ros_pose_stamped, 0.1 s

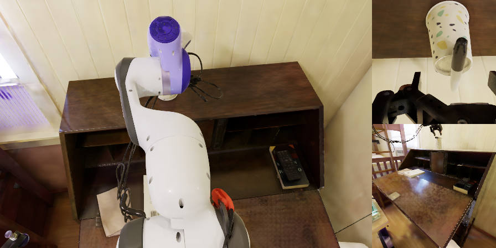R 858 -5 396, 56 0 -83, 0 100 0, 84. Camera 151 2 1012, 59 -7 -80, -11 -99 0
pose: {position: {x: 0.8579, y: -0.0052, z: 0.3959}, orientation: {x: 0.000, y: 0.955, z: -0.002, w: 0.295}}
gripper: {position: 0.0838}

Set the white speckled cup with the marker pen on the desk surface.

pose: {position: {x: 0.8659, y: -0.0031, z: 0.3915}, orientation: {x: -0.001, y: 0.955, z: -0.002, w: 0.296}}
